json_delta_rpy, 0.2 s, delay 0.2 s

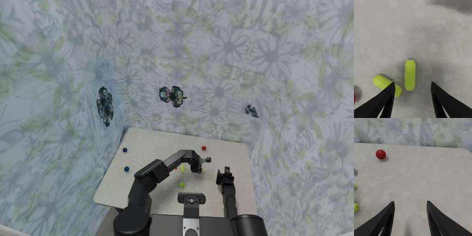R 434 -241 67, 92 -1 -40, -1 -100 -1, 44. L 457 -92 46, 1 -38 -92, -100 -3 0, 50. Camera -121 46 1162, 68 2 -73, 3 -100 1

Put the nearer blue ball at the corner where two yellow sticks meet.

{"right": {"grip": 0.45}, "left": {"position": {"x": -3.8, "y": 56.5, "z": 1.1}, "rotation": {"roll": -0.9, "pitch": 0.1, "yaw": 9.9}, "grip": 0.61}}
